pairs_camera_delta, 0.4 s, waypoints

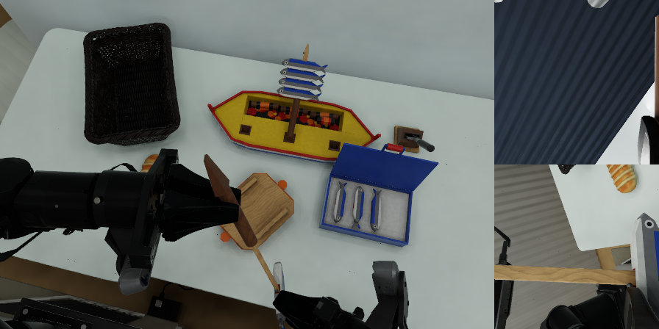R 51 174 473, -73 -24 64, 33 69 64, 19. L -20 42 388, 100 6 1, 3 -65 76, 13. Camera 823, 0 -37 -93

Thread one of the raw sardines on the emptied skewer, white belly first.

R: position x=-12 y=-26 z=-22 rotation rx=+0.0 ry=-0.2 rz=-0.5 grip=-11 | L: position x=-1 y=-1 z=+1 rotation rx=+0.5 ry=-0.3 rz=-0.2 grip=-13
